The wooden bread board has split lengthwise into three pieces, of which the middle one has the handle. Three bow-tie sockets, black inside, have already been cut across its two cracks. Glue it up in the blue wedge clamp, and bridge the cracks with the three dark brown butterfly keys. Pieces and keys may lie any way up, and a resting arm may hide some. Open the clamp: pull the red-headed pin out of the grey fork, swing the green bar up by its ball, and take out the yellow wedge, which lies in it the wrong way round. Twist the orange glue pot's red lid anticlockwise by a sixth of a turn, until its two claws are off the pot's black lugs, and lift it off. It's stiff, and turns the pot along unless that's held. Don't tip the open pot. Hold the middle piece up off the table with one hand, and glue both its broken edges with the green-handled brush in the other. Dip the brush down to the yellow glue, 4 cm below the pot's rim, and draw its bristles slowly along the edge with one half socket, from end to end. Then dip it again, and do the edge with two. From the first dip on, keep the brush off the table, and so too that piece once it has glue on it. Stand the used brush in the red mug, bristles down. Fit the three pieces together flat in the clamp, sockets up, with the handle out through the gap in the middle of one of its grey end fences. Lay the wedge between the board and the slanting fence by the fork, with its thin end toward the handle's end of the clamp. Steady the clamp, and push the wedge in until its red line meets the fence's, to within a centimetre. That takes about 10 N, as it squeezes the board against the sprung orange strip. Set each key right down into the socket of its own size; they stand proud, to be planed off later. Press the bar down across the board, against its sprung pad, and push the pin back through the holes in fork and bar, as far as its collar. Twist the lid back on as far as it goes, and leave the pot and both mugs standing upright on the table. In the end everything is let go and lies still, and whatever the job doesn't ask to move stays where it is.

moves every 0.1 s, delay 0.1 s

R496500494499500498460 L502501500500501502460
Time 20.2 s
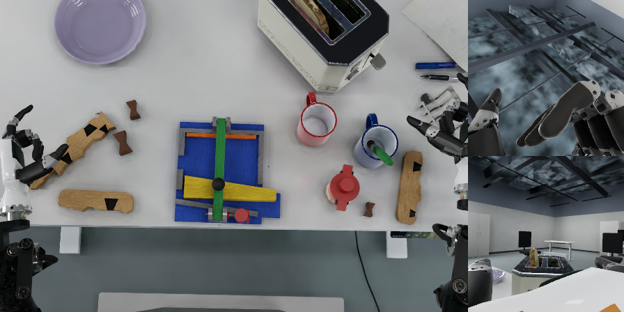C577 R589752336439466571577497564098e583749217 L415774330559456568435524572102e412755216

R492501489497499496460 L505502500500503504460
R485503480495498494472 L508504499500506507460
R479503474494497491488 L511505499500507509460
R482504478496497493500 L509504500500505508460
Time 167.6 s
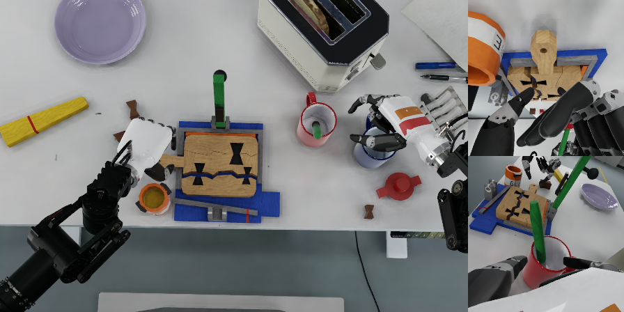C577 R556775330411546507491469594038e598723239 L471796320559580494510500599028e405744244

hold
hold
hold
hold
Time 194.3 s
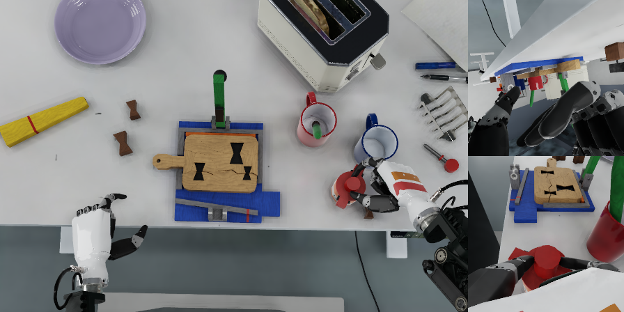C577 R558790304417555513510492599026e608710228 L451800293573538557446482582064e409752194

R499502501
R498503501
R499502500500500501523
R500501499499501501523
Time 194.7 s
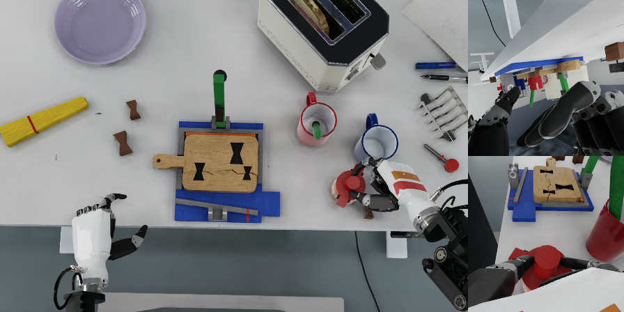C577 R558791305417554513510491599026e608711228 L451800293573538557446482582064e409752194

R500501499499501500513
R498499500500500500505
R498498501
R499498501
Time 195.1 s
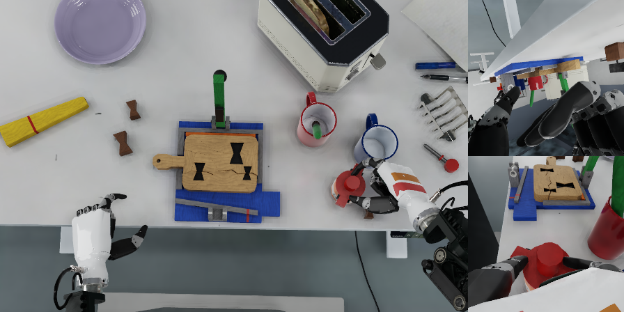C577 R558792304417554513511493599037e608711228 L451800293573538557446482582064e409752194

hold
hold
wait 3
R502493500 L496500505499500501479
R505486500 L493500510497501503479
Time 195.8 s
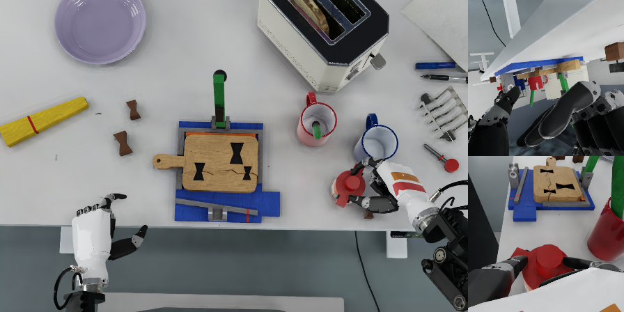C577 R558791304417554513511493599037e608710228 L451800294573538556446482582061e409752194

R507481500 L484499520496502507491
R507479499 L479498527494502509500
R504487500 L486497520497501506500
R501496500 L487496520498501506500
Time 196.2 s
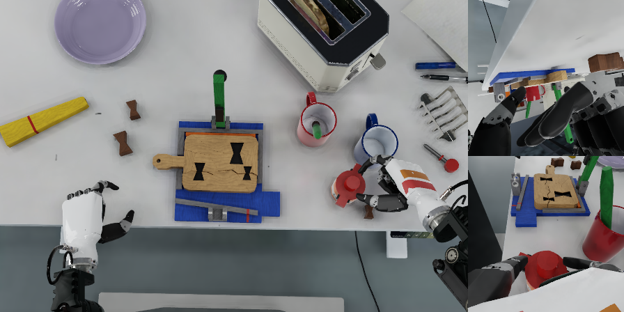C577 R560784304417554513511492599037e610705226 L445801301570549551449484585048e405752200

L481500524494502509500
L477497529494502509500
L478496530494502509500
L477497530494502510500
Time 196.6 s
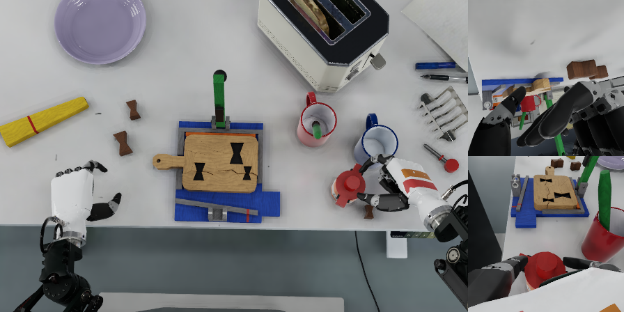C577 R560783304417554513511492599037e610705226 L438801310566561544454486588048e402751209

L479496528495502509500
L478497528494502510500
L477497530493502511500
L481496526495501509500
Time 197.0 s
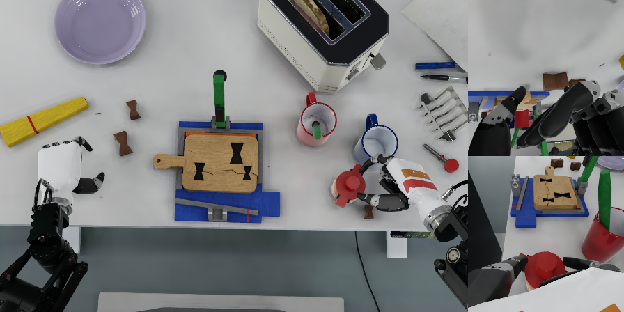C577 R560783304417554513511492599037e610705226 L430801321557574535460488591047e399749221

L481496526495501510500
L479499528492501513500
L485497522495501509500
L486497522495501509500
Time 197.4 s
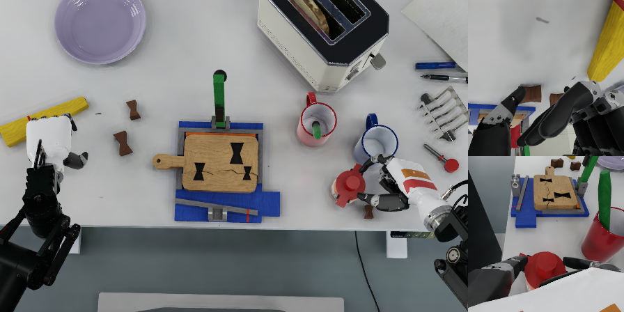C577 R560783304417554513511492599037e610705226 L422800331546585527463491592047e399745234

L483501523492501513500
L490497519496501509500
L493498515496500507500
L489502514494500509500
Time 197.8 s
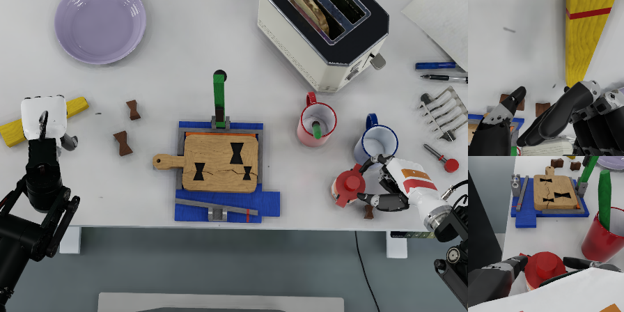C577 R560783304417554513511492599037e610705226 L417801338533592519465494593047e402742245

L491499516496501509500
L494499511497500506500
L496499508497500505500e503488516
L495500508497500505500e503487516
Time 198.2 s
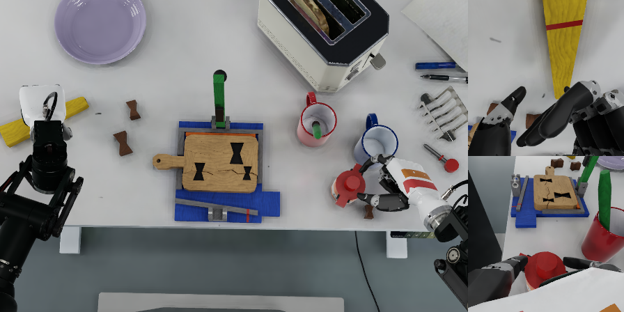C577 R560783304417554513511492599037e610705226 L414801343524596513465496594047e405739252

L492498509498500506500
L495499508498500504500
L497500506498500504500
L496499506498500504500
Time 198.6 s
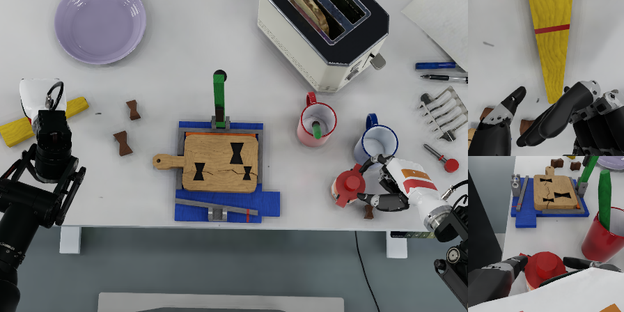C577 R560783304417554513511492599037e610705226 L412802346517598509465497594047e408735257

L496500507498500504500
L497499505499500503500
L499498502
hold
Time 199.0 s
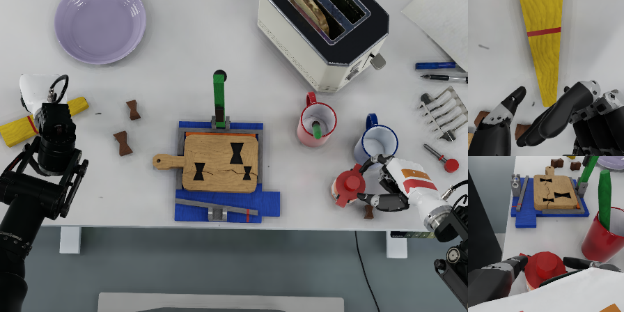C577 R560783304417554513511492599037e610705226 L411802347513599507466498594047e411733260

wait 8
L501505501
L502510502
L503512501
L502510501
